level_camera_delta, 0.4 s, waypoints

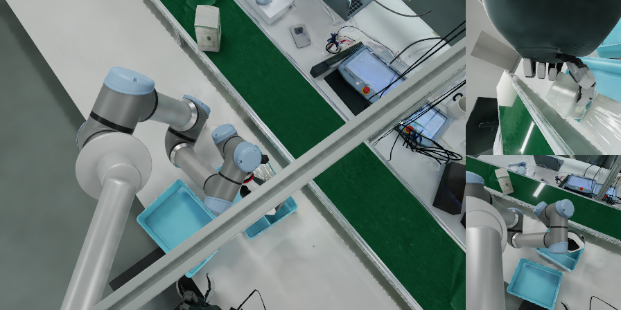R -145 1381 -103, -22 -3 97, -97 -7 -23, 96, tips 39 54 200, 47 167 207, 32 113 125, 3 132 142, -23 143 118. L 145 1302 217, 37 86 34, 52 11 -84, 72, tips -26 73 201, -31 159 207, -19 114 125, -3 124 104, 16 127 84. Camera 1516, 0 96 27, 100 0 0

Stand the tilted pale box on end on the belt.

L524389493490497500482
